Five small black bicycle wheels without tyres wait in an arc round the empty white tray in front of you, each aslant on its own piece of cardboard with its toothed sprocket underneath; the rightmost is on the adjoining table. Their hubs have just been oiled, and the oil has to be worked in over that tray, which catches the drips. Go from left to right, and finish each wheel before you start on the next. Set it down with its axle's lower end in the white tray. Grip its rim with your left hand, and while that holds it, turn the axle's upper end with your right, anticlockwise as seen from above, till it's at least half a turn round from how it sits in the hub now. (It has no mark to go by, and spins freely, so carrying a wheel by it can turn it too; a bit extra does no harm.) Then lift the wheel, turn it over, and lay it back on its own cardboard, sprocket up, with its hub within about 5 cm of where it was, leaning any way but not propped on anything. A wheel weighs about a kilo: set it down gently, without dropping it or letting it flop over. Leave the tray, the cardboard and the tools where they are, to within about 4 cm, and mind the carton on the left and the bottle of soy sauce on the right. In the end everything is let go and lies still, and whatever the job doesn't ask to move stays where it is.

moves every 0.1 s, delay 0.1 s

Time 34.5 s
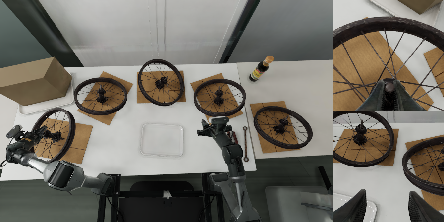C570 R558722321478561576598515516045 L343749313483580557574472561009

L537457495501501505492
L546456497500502506492
L547465500499503505492
L545474503499504504492
L540480503499503504492
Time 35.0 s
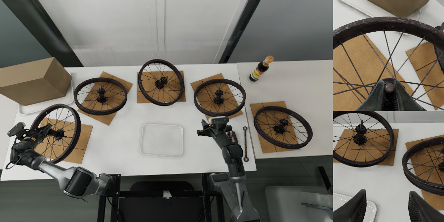C570 R558722321478561576598515516045 L358731312478577559577476559009

L523489502499501504492
L522491502499502505492
L525490504499502506492
L530487504499503507492
L520489504500502505492
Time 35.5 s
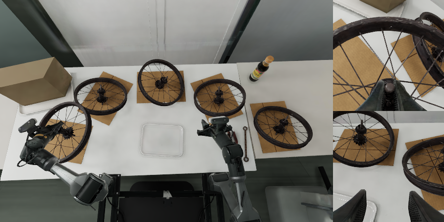C570 R558722321478561576598515516045 L373725314479578559581480555009

L522490504500502505492
L525491505500503506492
L530490505500504507492
L520492505501503506492
L520493505501503506492
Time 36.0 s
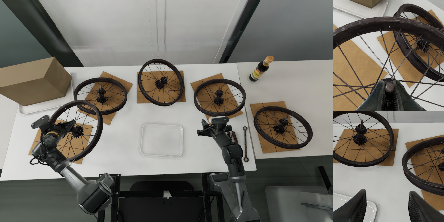C570 R558722321478561576598515516045 L388721315481578560585482550009

L523493506501504507492
L529492507501506508492
L518493507502504507492
L519493508502504506492
L522494509502506507492
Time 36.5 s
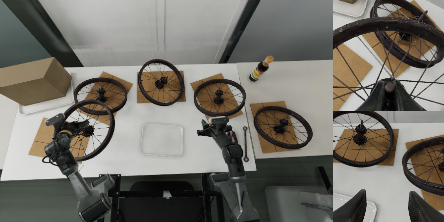C570 R558722321478561576598515516045 L402719316485578561589484542009

L528494510502508508492
L518494509503505507492
L518494510504506507492
L522494512504507508492
L527494514504509509492
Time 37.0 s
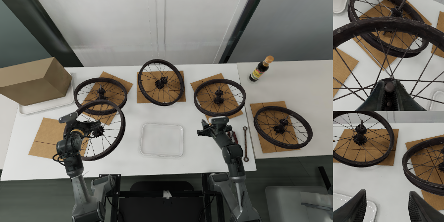C570 R558722321478561576598515516045 L416719317490579561593486533009

L531494516505510508492
L532493517506510508492
L533493518507511508492
L519493518507507508492
L519494520508507508492
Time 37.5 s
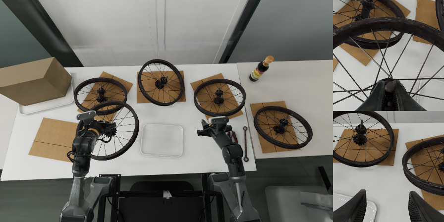C570 R558722321478561576598515516045 L434720318498579561598489518009

L525495522508509509492
L533495524509511509492
L524494524509508507492
L526493524510508507492
L531493524510510508492
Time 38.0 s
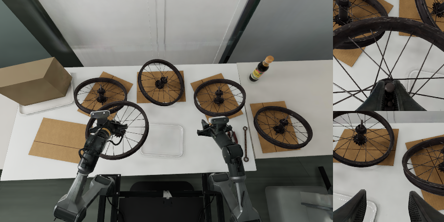C570 R558722321478561576598515516045 L446722319502579561599492507009

L537494524511512509492
L528491523511509507492
L530492523512509507492
L534493524513511508492
L540494524514513510492
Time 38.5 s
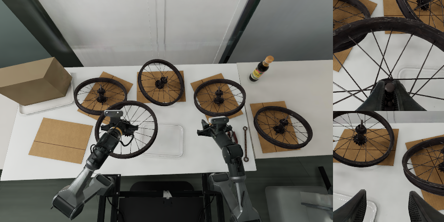C570 R558722321478561576598515516045 L457725321505579561600496497009

L531492523513510508492
L532493522513510507492
L536495521513511508492
L542498522514513510492
L533495520513511508492
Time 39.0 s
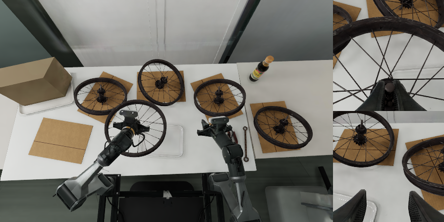C570 R558722321478561576598515516045 L472729323507578562599503485009

L534496519513512508492
L537497518514513509492
L542500517514514510492
L533497517513512508492
L534498514513512508492
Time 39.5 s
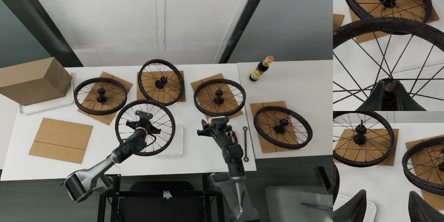C570 R558722321478561576598515516045 L485734324508577563596511474009

L537499512513513509492
L542502512514515511492
L533498512513513509492
L533499509513513509492
L536500506513513510492
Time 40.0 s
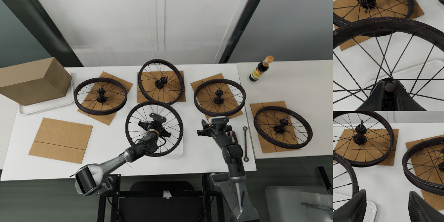C570 R558722321478561576598515516045 L498740323510576564592517465009

L541503504514514511492
L530499506513512509492
L529499502512512510492
L531498499512512511492
L532498499513512511492
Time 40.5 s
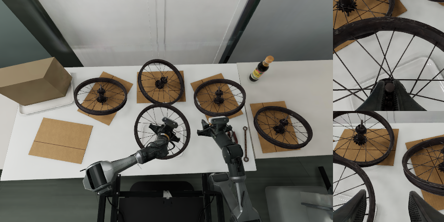C570 R558722321478561576598515516045 L510746320511576564587524457009

L527497499513512510492
L521495500512510510492
L516493502512509510492
L513491503513508509492
L510490504513508509492
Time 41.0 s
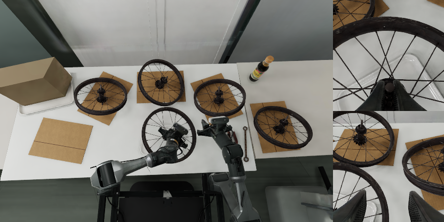C570 R558722321478561576598515516045 L520750315512576564582528451009

L509490506513507508492
L508489508512507508492
L505488510512506507492
L504488510512506508492
L504488508512506508492
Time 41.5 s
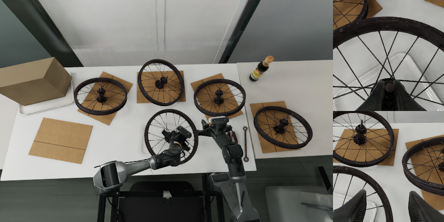C570 R558722321478561576598515516045 L524752312512576564580531448009

L505489507513507508492
L504489507513507508492
L503488510512506507492
L501487512512505507492
L501486514512505506492
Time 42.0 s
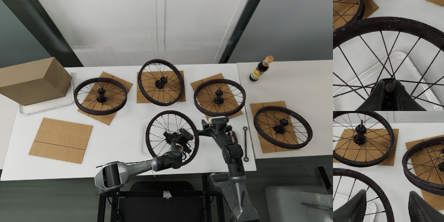C570 R558722321478561576598515516045 L525752310512576564578532447009

L500486514512505506492
L500487513512505506492
L500487513511505506492
L500489511510504505492
L500491509508503503492
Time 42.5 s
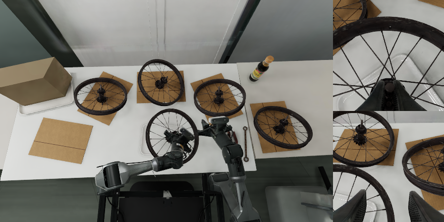C570 R558722321478561576598515516045 L526751311512574566577536447009

L500493507505502502492
L500496504503501501492
L499499502
hold
hold
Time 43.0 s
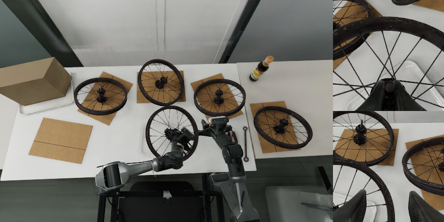C570 R558722321478561576598515516045 L526749313512570570574541447009

hold
hold
L499512500
L500522500
L500520500
L503521499
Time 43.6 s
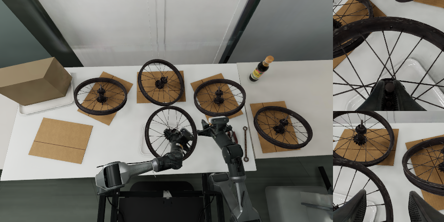C570 R558722321478561576598515516045 L525752313510570571574543448009

L503520500
L503519500
L502516500
L501514500
L500512500
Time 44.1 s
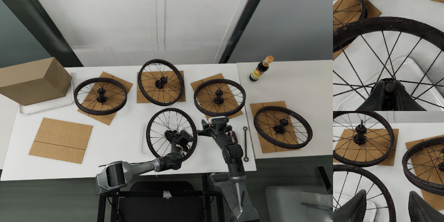C570 R558722321478561576598515516045 L526759313512570571574542447009

L499511500
L499511500
L499509500
L499509499
L500510498498500501492
